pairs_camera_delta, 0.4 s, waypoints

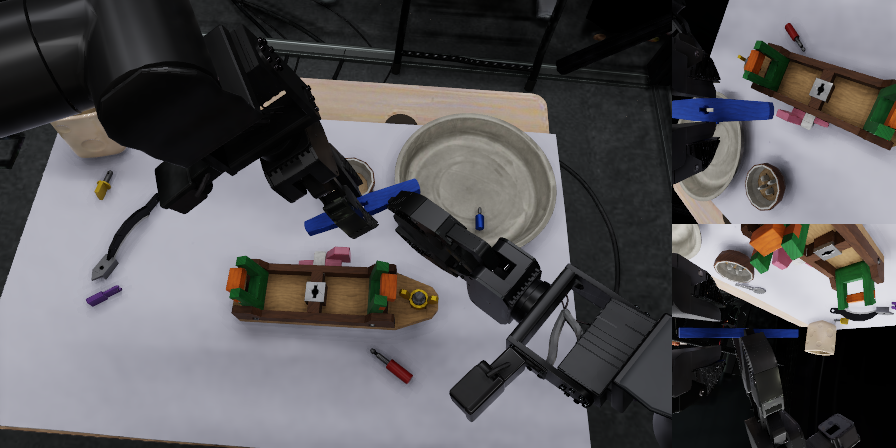R 75 -11 617, -70 -52 49, -26 -45 -85, 26. L 27 -22 629, 48 35 80, -27 -81 52, 24. Camera 759, 0 -41 -91

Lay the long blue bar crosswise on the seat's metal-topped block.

R: position x=+8 y=+6 z=-5 rotation rx=-0.2 ry=-0.1 rz=+0.0 grip=-1 | L: position x=+0 y=+0 z=+0 grip=-24
